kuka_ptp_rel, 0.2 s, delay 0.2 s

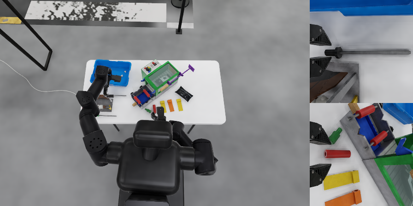R joints 6 -21 37 -129 -57 47 -57, 341 -10 68, 61 22 -76, 20 -97 -12, 41. L joints -70 35 -82 -41 -20 13 -86, 507 428 53, -21 26 -94, -98 -7 20, 23. Camera -40 -22 1294, 36 2 -93, 6 -100 0

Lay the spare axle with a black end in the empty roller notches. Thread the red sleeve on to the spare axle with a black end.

R: PTP_REL {A1 -1.37, A2 1.19, A3 0.74, A4 4.04, A5 1.84, A6 -1.79, A7 1.95}
R: GRIP(40.1)
L: PTP_REL {A1 0.63, A2 -0.91, A3 -0.06, A4 2.59, A5 0.22, A6 -1.43, A7 1.33}
L: GRIP(24.1)
